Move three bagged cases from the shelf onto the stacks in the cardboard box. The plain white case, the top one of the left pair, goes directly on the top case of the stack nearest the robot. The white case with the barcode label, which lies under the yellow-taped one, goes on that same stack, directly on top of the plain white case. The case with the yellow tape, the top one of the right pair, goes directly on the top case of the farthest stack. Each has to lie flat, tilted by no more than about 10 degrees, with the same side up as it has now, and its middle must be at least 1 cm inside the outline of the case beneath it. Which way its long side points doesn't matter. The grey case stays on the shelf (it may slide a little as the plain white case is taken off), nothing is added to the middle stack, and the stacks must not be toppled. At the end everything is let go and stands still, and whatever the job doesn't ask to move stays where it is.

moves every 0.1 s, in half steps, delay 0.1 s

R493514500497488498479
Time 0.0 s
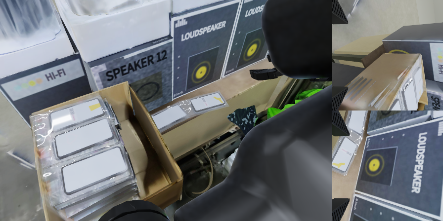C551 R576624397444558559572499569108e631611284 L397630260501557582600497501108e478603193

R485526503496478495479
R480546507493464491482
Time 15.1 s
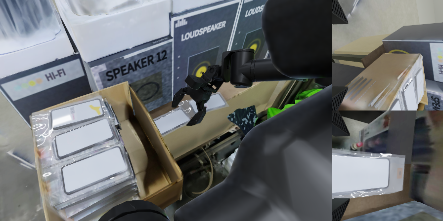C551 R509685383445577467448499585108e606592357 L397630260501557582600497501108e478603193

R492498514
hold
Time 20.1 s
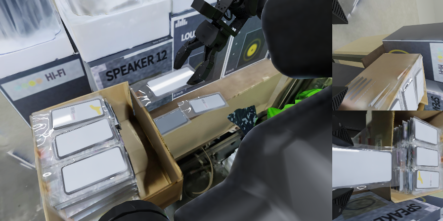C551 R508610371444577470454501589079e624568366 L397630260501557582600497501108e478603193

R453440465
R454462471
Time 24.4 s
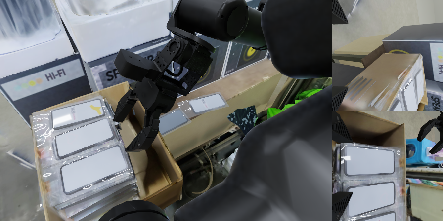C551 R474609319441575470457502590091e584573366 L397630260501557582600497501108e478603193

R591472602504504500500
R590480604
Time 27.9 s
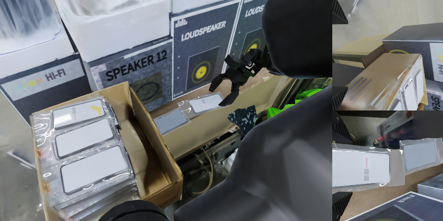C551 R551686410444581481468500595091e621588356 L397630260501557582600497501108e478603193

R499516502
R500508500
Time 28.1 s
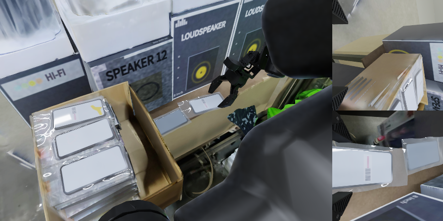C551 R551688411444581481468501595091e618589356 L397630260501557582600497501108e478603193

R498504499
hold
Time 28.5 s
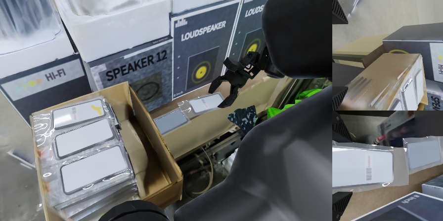C551 R551689411444581481468501595091e617590356 L397630260501557582600497501108e478603193

R498502499502500501460
R499502497500500500460
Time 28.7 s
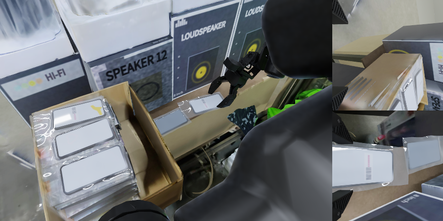C551 R551689411444581481468500595082e617590356 L397630260501557582600497501108e478603193

R503502499500500500460
R503502499500500500460
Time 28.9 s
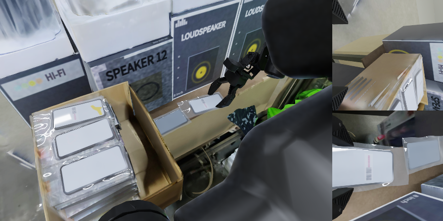C551 R551689411444581481468500595079e617590356 L397630260501557582600497501108e478603193

R503502499498500499460
R503490495
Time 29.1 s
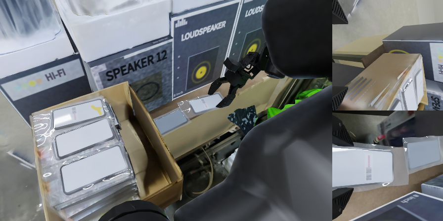C551 R551689411444581481468500595079e617590356 L397630260501557582600497501108e478603193

R504478493
R506452490
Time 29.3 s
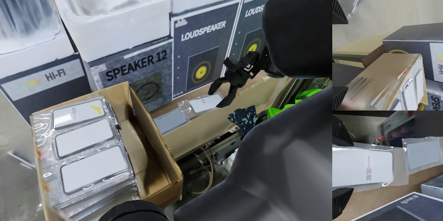C551 R551688410444581481468501595079e619589356 L397630260501557582600497501108e478603193

R508432486
R507400481501496503490
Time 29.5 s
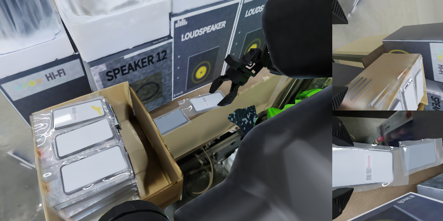C551 R552683409445581481469501595079e626586356 L397630260501557582600497501108e478603193

R505382475501494503490
R499372474502494501490
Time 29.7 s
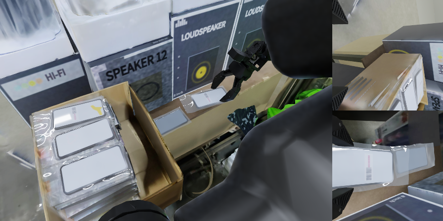C551 R553673407444581480467501595079e634580356 L397630260501557582600497501108e478603193

R493372473502494501490
R482372471501492503490e545450491
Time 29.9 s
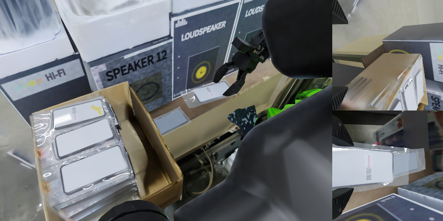C551 R553660405445581479466501594079e641573355 L397630260501557582600497501108e478603193

R479374469501492503490e535458492
R467378462501492503490
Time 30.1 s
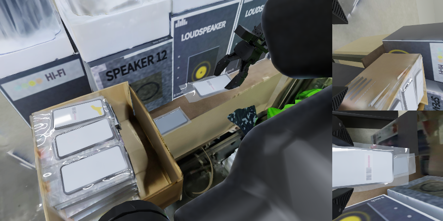C551 R550645401445580477463501593079e645566355 L397630260501557582600497501108e478603193

R460382458501492503490
R446386454501492503490
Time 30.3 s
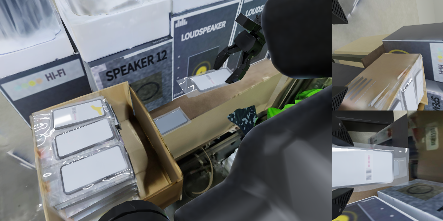C551 R548636397445580476461501592079e647564354 L397630260501557582600497501108e478603193

R440392453501492503490
R426402445501492503490
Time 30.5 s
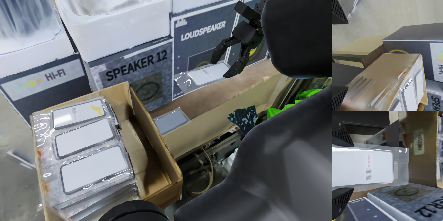C551 R543626393445580475459501591079e647561355 L397630260501557582600497501108e478603193

R416410441502494504490
R406422435502494504490
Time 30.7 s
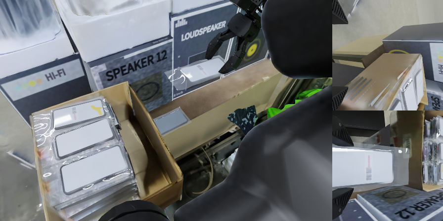C551 R536617388446580474458501591079e644561357 L397630260501557582600497501108e478603193

R400432434501494503490e426534535
R393446430501494503490e406542538
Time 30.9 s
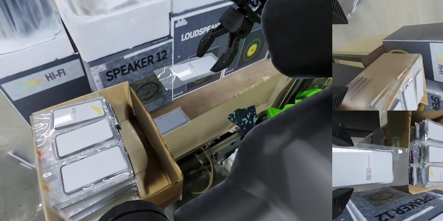C551 R527610382446580473457501590079e638563361 L397630260501557582600497501108e478603193

R388456430500494504490
R402470438501496503490
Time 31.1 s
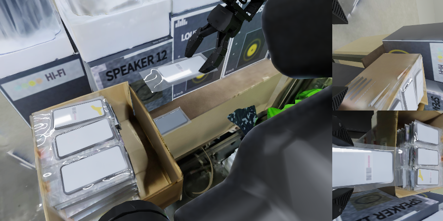C551 R516606375446579472455501589079e629567364 L397630260501557582600497501108e478603193

R415482448
R434490459
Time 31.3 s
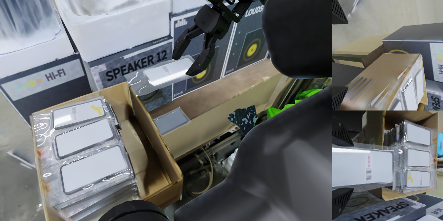C551 R507604369446579472455501589079e620569367 L397630260501557582600497501108e478603193

R448494467
R473498487
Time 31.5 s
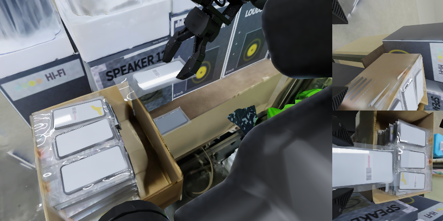C551 R501603365446579472454500589079e613570368 L397630260501557582600497501108e478603193

R491498495
hold
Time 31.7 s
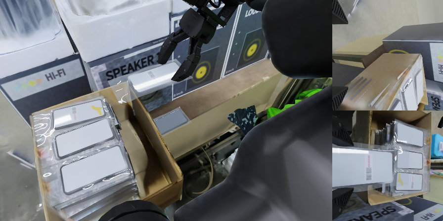C551 R499603364446579471454500589079e610571369 L397630260501557582600497501108e478603193

hold
hold
R484498479500500500507
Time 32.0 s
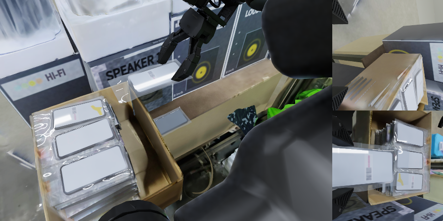C551 R499603364446579471454500589079e610571369 L397630260501557582600497501108e478603193

R468498456
R447496416499500502500
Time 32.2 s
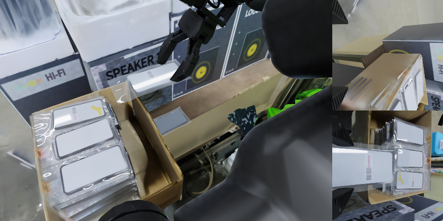C551 R497603362446579472455500589079e607572368 L397630260501557582600497501108e478603193

R437496398
R428500377499498502500
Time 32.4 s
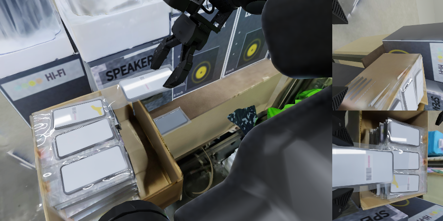C551 R491603355445579474456500590079e600575368 L397630260501557582600497501108e478603193

R425502375499500502500
R426508378
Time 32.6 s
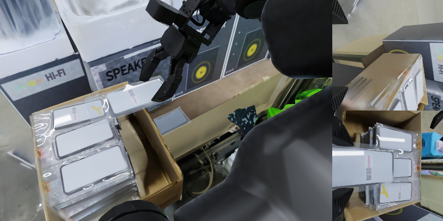C551 R483603340444579473456499590079e587577366 L397630260501557582600497501108e478603193

R422514380e397490474
R420530367498500499500e393514453
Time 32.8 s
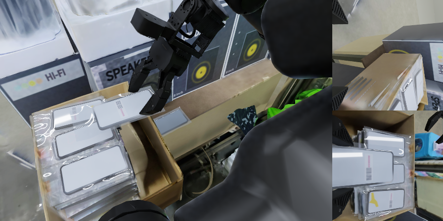C551 R477604332444579475458499591079e580576364 L397630260501557582600497501108e478603193

R424540372
R441558396
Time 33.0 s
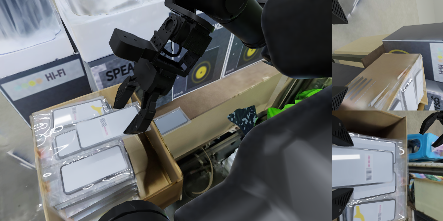C551 R469607321443579476458498591079e570577360 L397630260501557582600497501108e478603193

R452566412
R467568446e487506487
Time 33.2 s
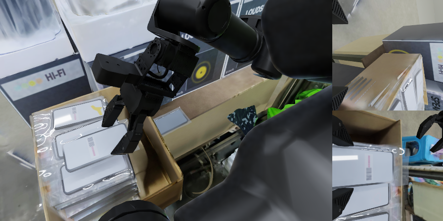C551 R463612311443578475458499591079e564581354 L397630260501557582600497501108e478603193

R479564460e499494502
R490548489
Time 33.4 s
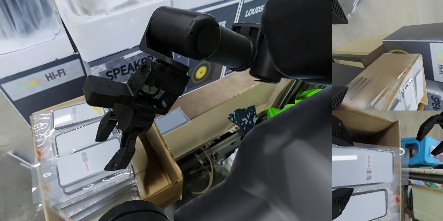C551 R459618305443578474458500591079e562582353 L397630260501557582600497501108e478603193

R496532495
R498512499
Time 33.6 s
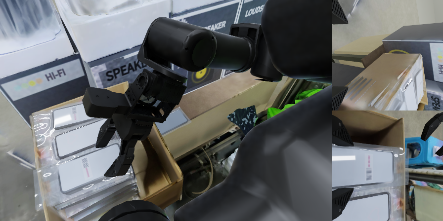C551 R458623304444579474457499590079e563581353 L397630260501557582600497501108e478603193

R501506498e503488511
Re503488511
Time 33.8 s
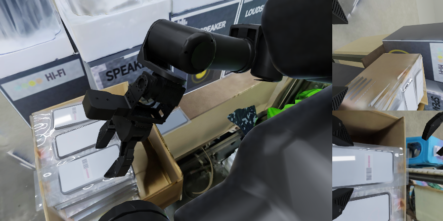C551 R458623304444579474457500590079e563581353 L397630260501557582600497501108e478603193

R501502503
hold
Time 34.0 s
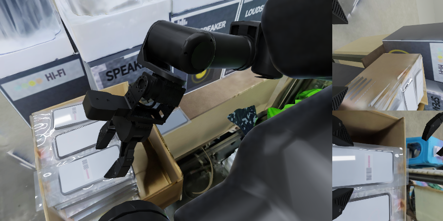C551 R458624304444579474457499590079e563580354 L397630260501557582600497501108e478603193

hold
hold
R500502500498500499529
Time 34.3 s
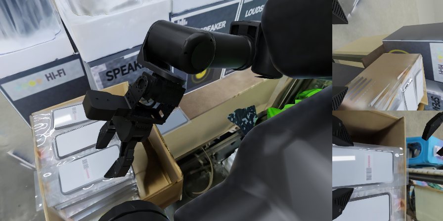C551 R458624304444579474457499590079e563580354 L397630260501557582600497501108e478603193

R500502500498500499529
R503492502500500500524
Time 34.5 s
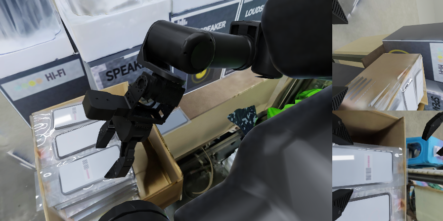C551 R458624304444579474457500590090e563580354 L397630260501557582600497501108e478603193

R505482503500500500511e503462523
R511462513e508448535
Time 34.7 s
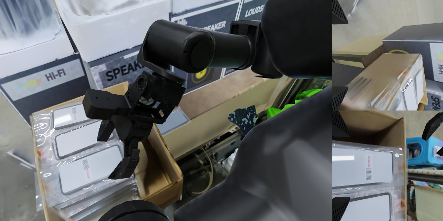C551 R459623304444579473457501590107e563578355 L397630260501557582600497501108e478603193

R517450531
R533440547
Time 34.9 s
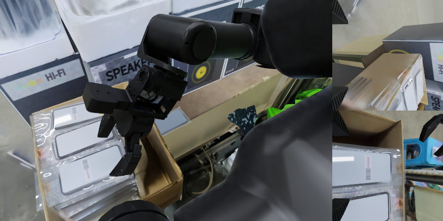C551 R461618306445579473457501591108e565573359 L397630260501557582600497501108e478603193

R545434561500500504500
R553444580e580452554
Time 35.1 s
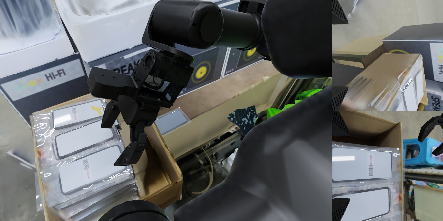C551 R464613310444579473457501590108e568570362 L397630260501557582600497501108e478603193

R556456582e587452549
R550470576502502504500
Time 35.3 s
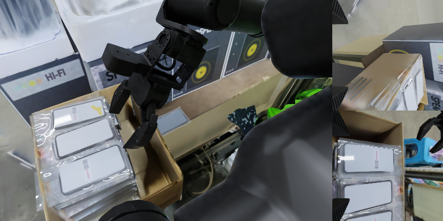C551 R469608317443578472457501590108e575566367 L397630260501557582600497501108e478603193

R542478562
R532488544
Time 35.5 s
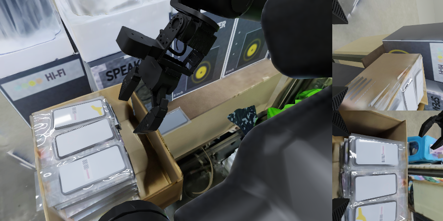C551 R474605324443577473458500591108e582563370 L397630260501557582600497501108e478603193

R524490535
R511494516
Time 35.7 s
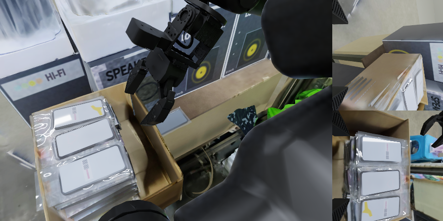C551 R477604329442577473458500591108e587562371 L397630260501557582600497501108e478603193

R503496506
hold
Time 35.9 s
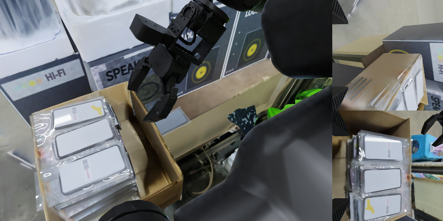C551 R478604330442577473458500591108e589562371 L397630260501557582600497501108e478603193

hold
hold
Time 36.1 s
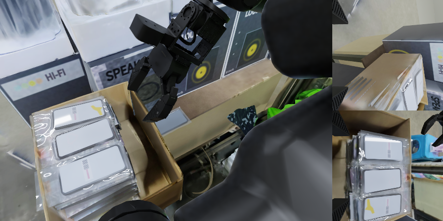C551 R478604330442577473458500591108e589562371 L397630260501557582600497501108e478603193

hold
hold
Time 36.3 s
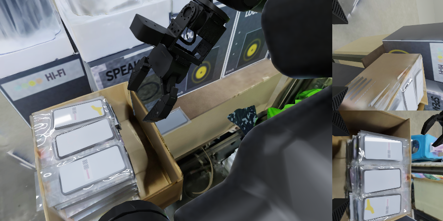C551 R478604330442577473458500591108e589562371 L397630260501557582600497501108e478603193

hold
hold
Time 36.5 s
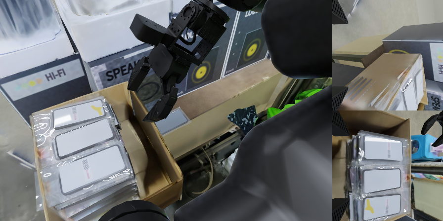C551 R478604330442577473458500591108e589562371 L397630260501557582600497501108e478603193

hold
hold
